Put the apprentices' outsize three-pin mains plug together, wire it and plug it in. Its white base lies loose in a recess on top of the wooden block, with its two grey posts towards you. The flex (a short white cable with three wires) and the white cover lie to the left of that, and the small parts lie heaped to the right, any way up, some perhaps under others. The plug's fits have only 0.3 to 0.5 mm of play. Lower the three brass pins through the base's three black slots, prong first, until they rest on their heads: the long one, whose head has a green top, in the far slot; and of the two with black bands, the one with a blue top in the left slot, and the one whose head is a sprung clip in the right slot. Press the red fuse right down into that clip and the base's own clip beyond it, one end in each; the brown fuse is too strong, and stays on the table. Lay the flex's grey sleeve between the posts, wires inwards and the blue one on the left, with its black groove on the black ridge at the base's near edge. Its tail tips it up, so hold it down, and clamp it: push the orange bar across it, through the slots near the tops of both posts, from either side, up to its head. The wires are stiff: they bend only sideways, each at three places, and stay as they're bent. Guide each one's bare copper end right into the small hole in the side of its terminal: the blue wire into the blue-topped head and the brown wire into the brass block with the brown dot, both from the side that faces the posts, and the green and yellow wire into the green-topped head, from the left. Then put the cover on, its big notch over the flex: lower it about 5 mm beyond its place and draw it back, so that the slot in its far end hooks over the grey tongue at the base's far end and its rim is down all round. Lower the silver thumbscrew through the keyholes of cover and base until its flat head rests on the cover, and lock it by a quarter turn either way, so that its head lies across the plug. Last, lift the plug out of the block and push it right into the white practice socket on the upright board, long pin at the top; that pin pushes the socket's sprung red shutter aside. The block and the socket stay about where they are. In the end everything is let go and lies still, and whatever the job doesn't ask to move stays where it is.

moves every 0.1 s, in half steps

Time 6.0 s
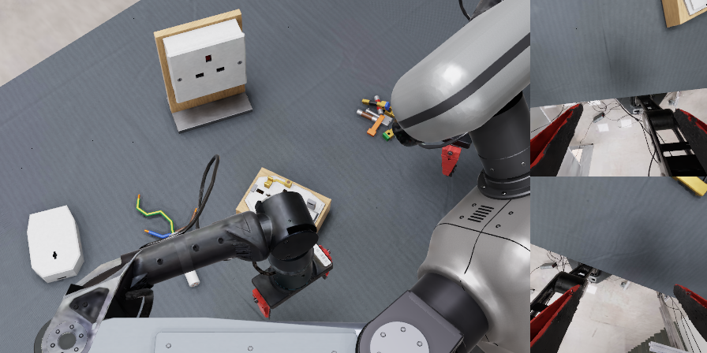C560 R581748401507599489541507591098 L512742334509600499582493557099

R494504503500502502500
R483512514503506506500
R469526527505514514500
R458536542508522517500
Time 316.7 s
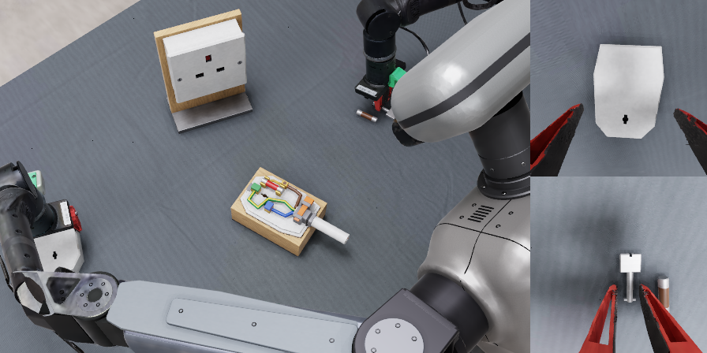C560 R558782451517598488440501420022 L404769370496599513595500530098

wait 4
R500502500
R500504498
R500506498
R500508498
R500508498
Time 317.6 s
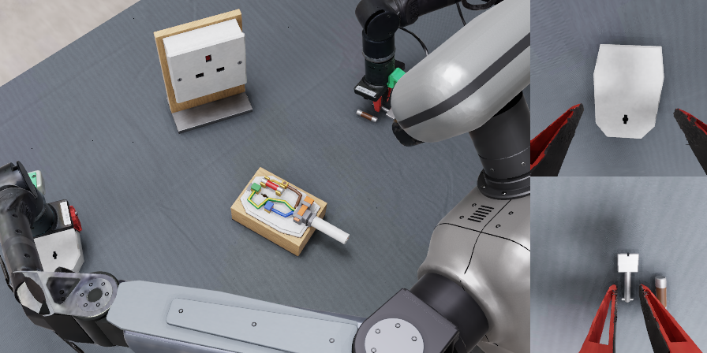C560 R558782451517598488440500420022 L404769370496599513595500530098

R500508498
R502510498
R502510498
R502510498
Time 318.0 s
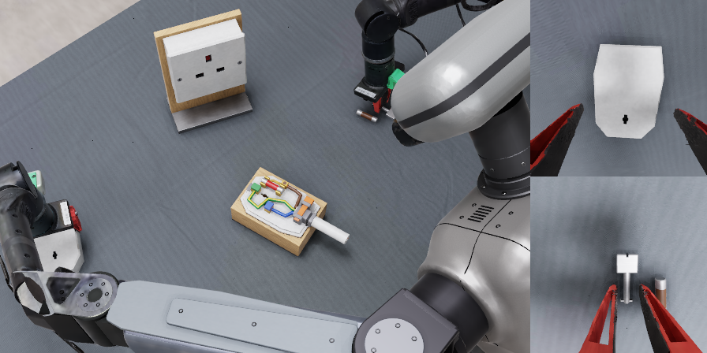C560 R558783450517598488441500420022 L404769370496599513595500530098

R502510500
R502508500
R500500500
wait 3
L498506498
L496512496502502502500
L496516496
L500512496
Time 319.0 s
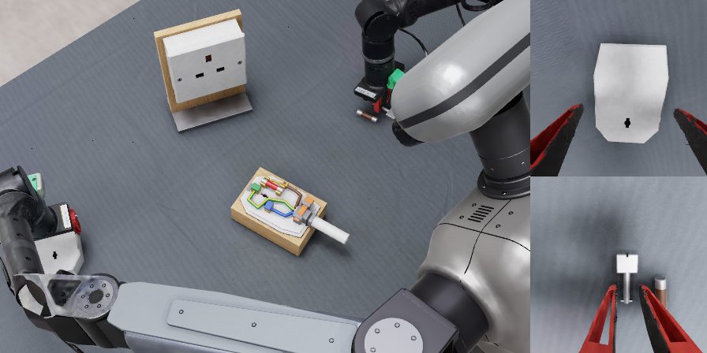C560 R558783450517598488440501420022 L403772369495599514595500530098

L500510498
L500510500
L500512500
L502512504
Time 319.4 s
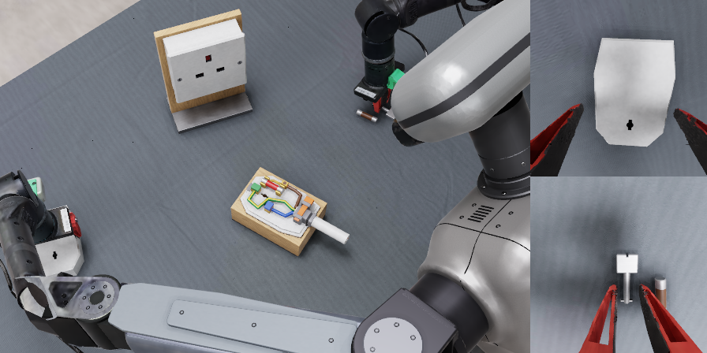C560 R558783450517598488440501420022 L403773369495599514595501531098

L503506506
R500500500500500500479 L503506506
R500500500500500500479 L502506504
R500500500500500500492 L502508504
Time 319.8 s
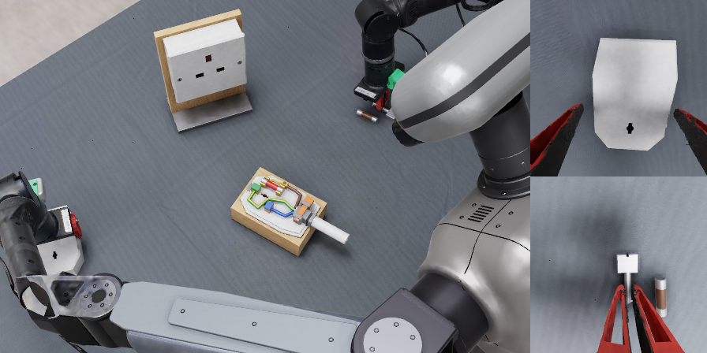C560 R558782450517598488440501420006 L403775369495599514595501530098

R500500500500500500495 L502508504
R500500500500500500495 L502508504
R500500500500500500495 L502506504
L502506504
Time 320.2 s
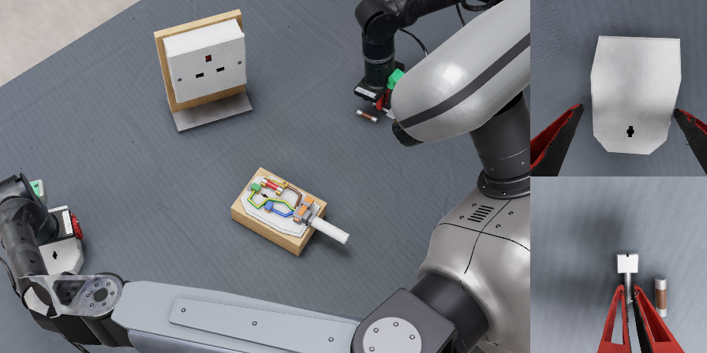C560 R558782450517598488440501420006 L403776369495599514595501530098

L502506504
L504506504
L504506504
L503504506
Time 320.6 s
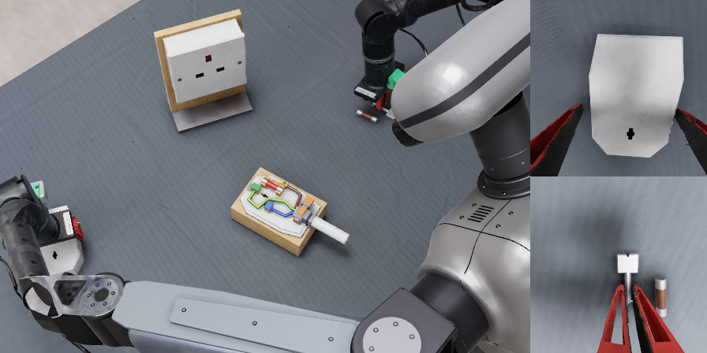C560 R558782450517598488440501420006 L403777369495599514595501530098

L503506506
L503506506
L504506504
L504506504
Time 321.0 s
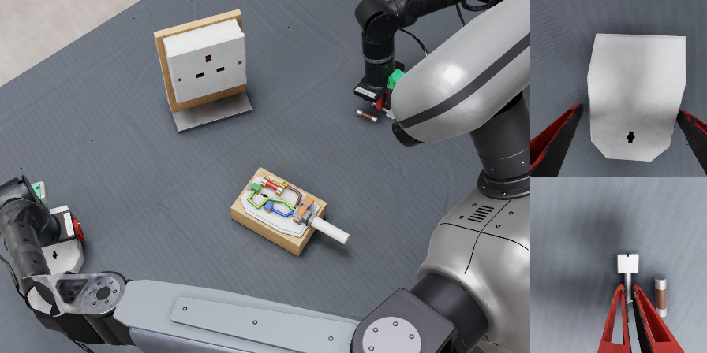C560 R558782450517598488440501420006 L403778369495599514595501530098

L502504504
L502502504
L502502504
L503500506500502500460
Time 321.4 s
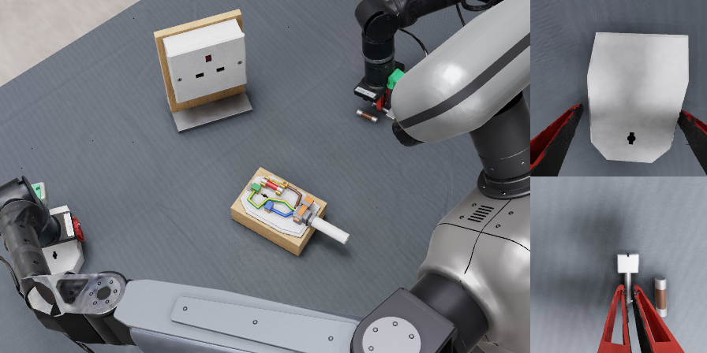C560 R558782450517598488440501420006 L403778369495599514595501530092

L503500506500502500460
L502500504500500500460
L502500502500500500460
L502500502500502500460
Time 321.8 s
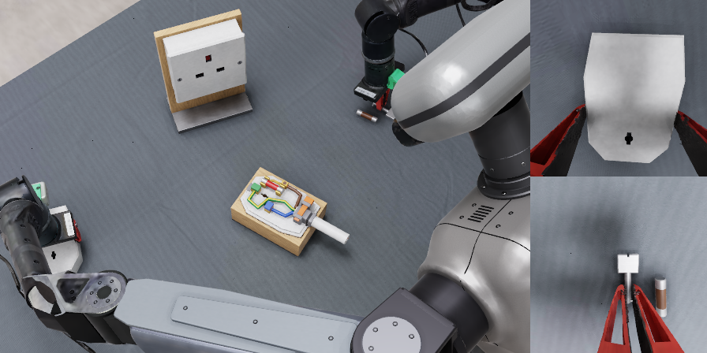C560 R558782450517598488440501420006 L403778369495599514595501530087

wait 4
R502496502 L500496498
R502492502 L498490496
R502466502 L498448498
R502442502 L495408494
R501424506 L486376497
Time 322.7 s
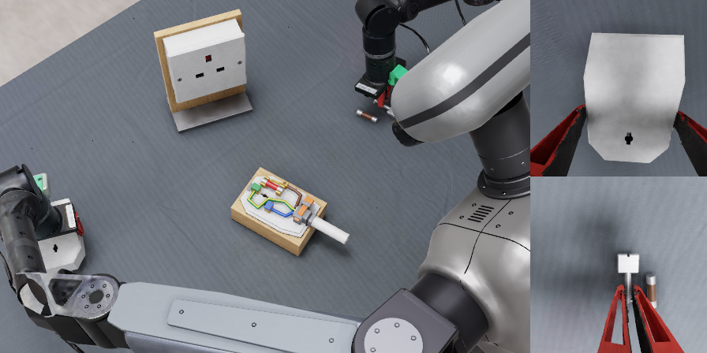C560 R558777449517598487440500420006 L405769370496599513596500529087

R501422510 L481374494
R501450510 L489426491
R501476508 L493470495
R504494504 L497496494
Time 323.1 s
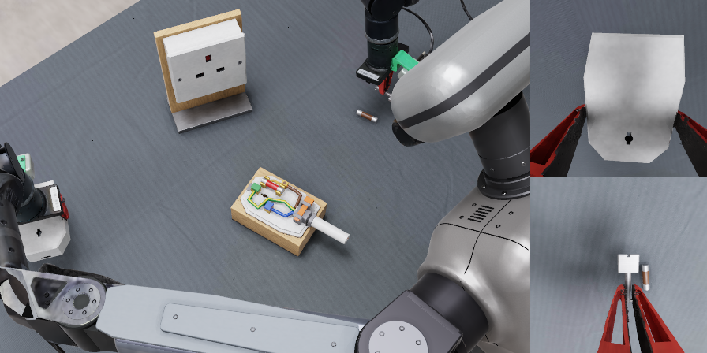C560 R557769450516598488440500420006 L403756370494599514596501529087

R506496501 L497500494
R506498501 L497498494
R506498501 L497498494
R504498500 L498498496
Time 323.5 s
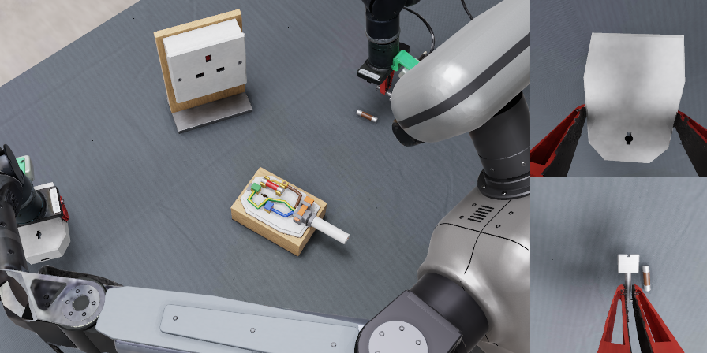C560 R558769451517598488440500420006 L403756369495599514596501529087

hold
hold
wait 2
R495500494498504500496
R486506479492514503496
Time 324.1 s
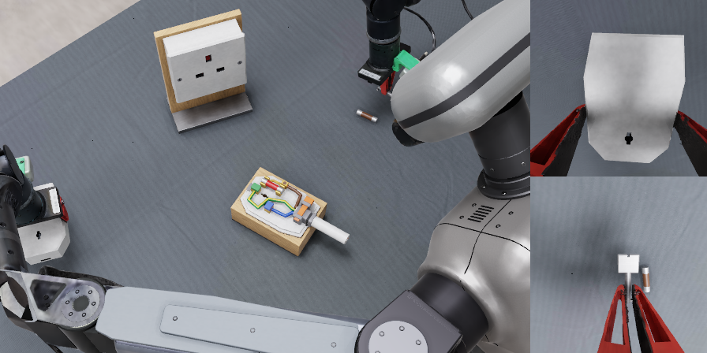C560 R558768449516598486438499421006 L403756369495599514596501529087

R470514459485528508496
R456520438477542508496
R444522419466554505496
R433520408460562504496
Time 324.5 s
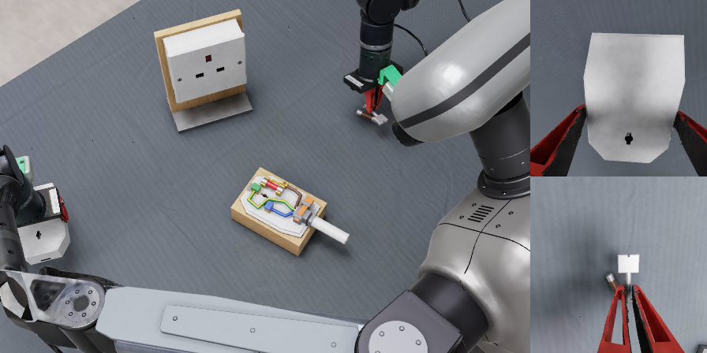C560 R548770437503594466416484448006 L403756369495599514596501529087

R422514407458568500496
R419506410453572497496
R415500416451574493496
R416496428451572489496
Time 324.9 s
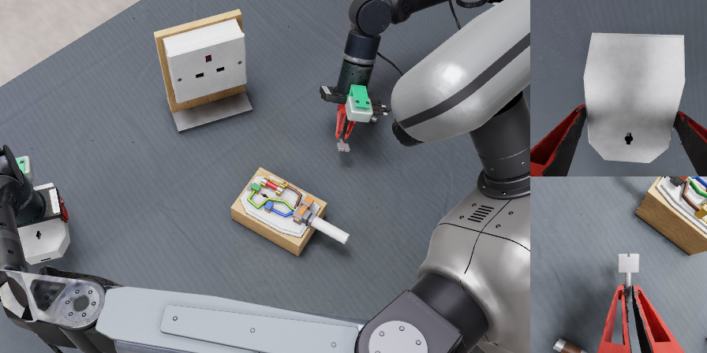C560 R532769421481579441402479504006 L403756369495599514596501529087

R420494442452566487496
R427492457456558486496
R437494468462550486496
R452498479471538489496
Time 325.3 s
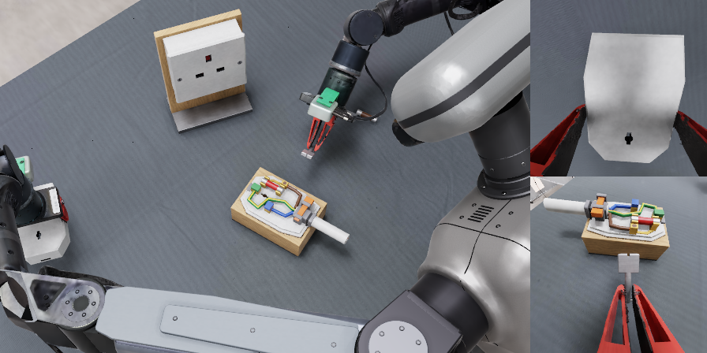C560 R519767413462563432411496546006 L403756369495599514596501529087

R471502487481522494496
R487506493492508497496
R496506498
R496504496
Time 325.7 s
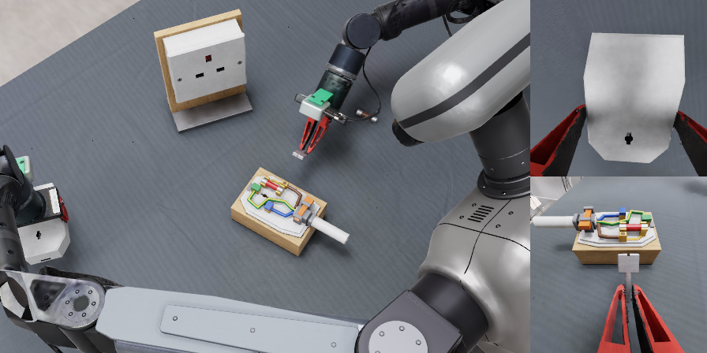C560 R516767412459560431414500552006 L403756369495599514596501529087

R498504498
R498504498
R498504498
R498504498
R498502498
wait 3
L507500505500504500490
L528502521498518500490
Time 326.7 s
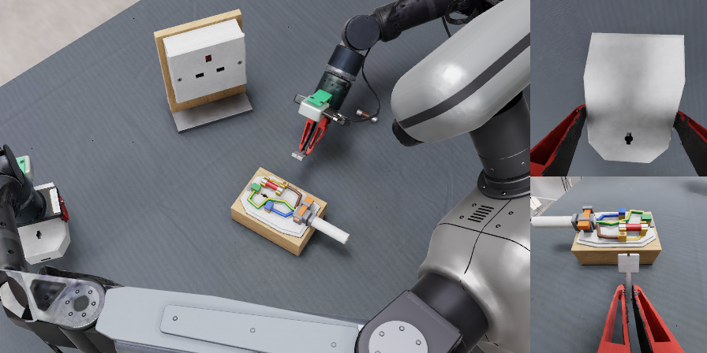C560 R516767412459560431414500552006 L404756369495599514596501528087

L556502543498538498490
L589504566498558498490
L617504581498574496490
L643502584496588496490
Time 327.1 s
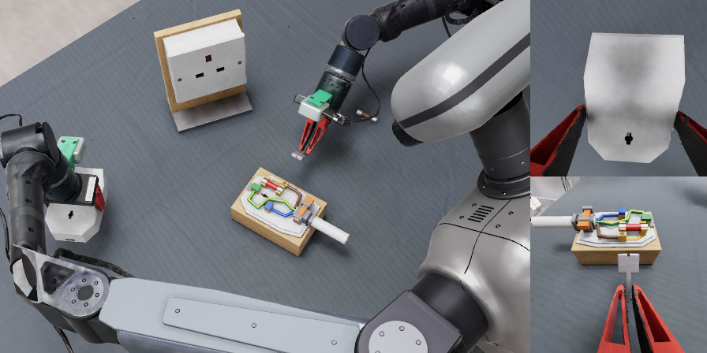C560 R516767412459560431414500552006 L421756380502599512599500485087

L663502578498598496490
L676500571500606496490
L682498554500610496490
L687496538500612496490
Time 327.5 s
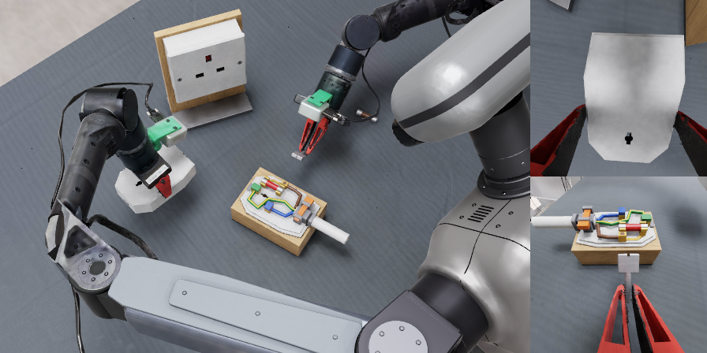C560 R516767412459560431414500552006 L454755393511599506562498421087

L685496520500610496490
L675494505500608498490
L662494490502602496490
L643492482502594496490
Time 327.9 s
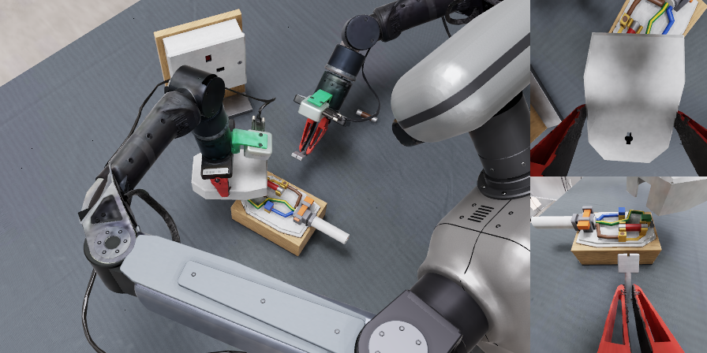C560 R516767412459560431414500552006 L485752393514599498492499400087

L618494474502580496490
L596496474502566498490
L572498477500550498490
L545500484500530498490
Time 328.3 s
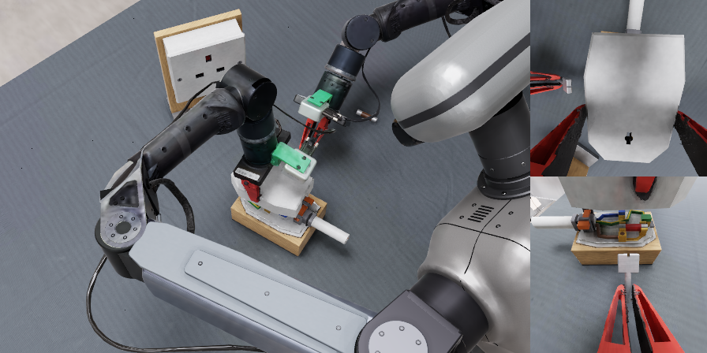C560 R516767412459560431414500552006 L502751389513599493452500412087

L521502492500512498490
L508504495
L506504497
L506504497
L506504497
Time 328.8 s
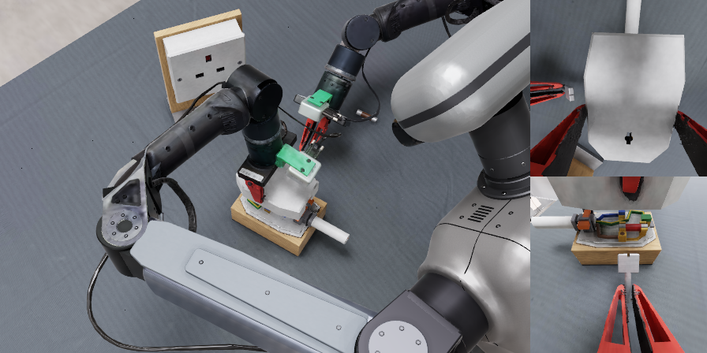C560 R516767412459560431414500552006 L503751389514599493450501414087

L504504498
hold
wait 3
L502510500500500498490
L500528502498500496490
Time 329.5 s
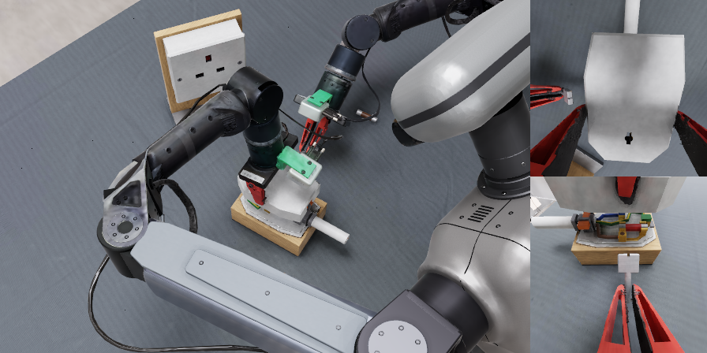C560 R516767412459560431414500552006 L504752388515599492448500414087

L498534502495500494490
L496520502
L496506504
L496500504
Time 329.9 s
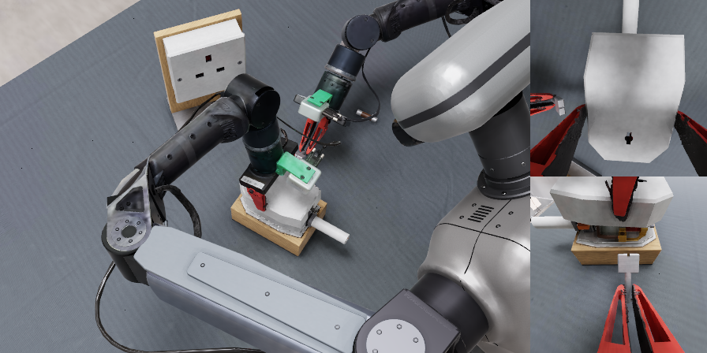C560 R516767412459560431414500552006 L504756388517598489448500415087

L496500504
L496498504
L496498504
L496498504
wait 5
L500502500
L500504500
L500506500
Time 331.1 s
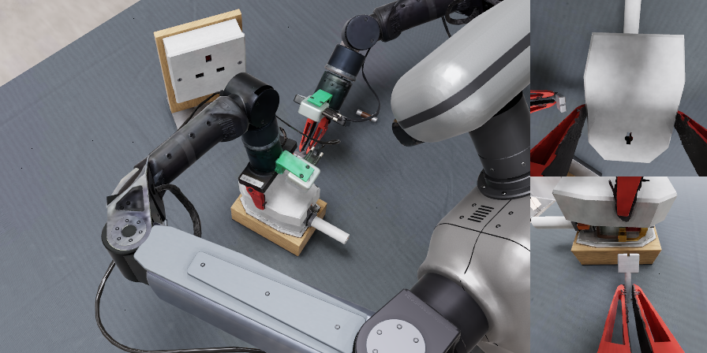C560 R516767412459560431414500552006 L504756388517598490449500414087

L502508500
L502508500
L504510498
L504508498
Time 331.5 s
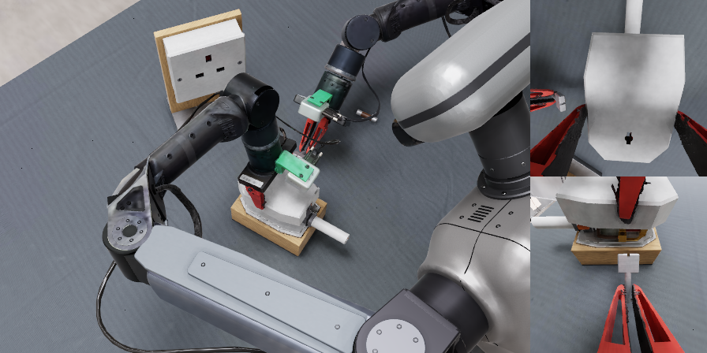C560 R516767412459560431414500552006 L504757389516598490449500414087

L504508498
L502508498
L502510498
L502510498
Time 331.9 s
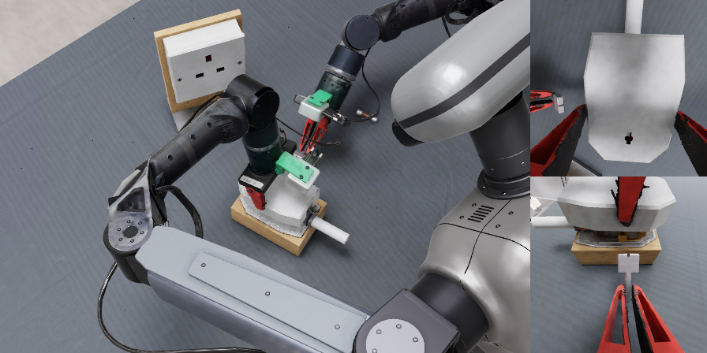C560 R516767412459560431414500552006 L504758389516598490449500414087

L502510498500500498490
L502508498
L502508498
L500510498
